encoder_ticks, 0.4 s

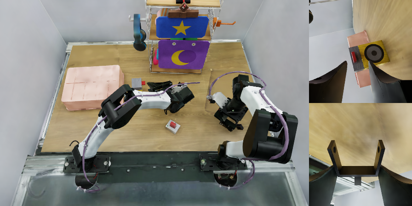R joints -12 76 43 -57 0 -61, 168 -372 58, -1 1 -100, 75 -66 -1, 72. L joints -61 136 95 -31 -75 21, 365 12 83, 87 41 -26, -25 -8 -97, 40. Camera -167 -19 861, 49 2 -87, -1 -100 -2
1908,2915,2542,1397,2047,1349,72,1357,3592,3129,1697,1199,2287,40

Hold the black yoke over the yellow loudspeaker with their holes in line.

1929,2924,2541,1415,2051,1398,31,1357,3592,3129,1697,1199,2287,40
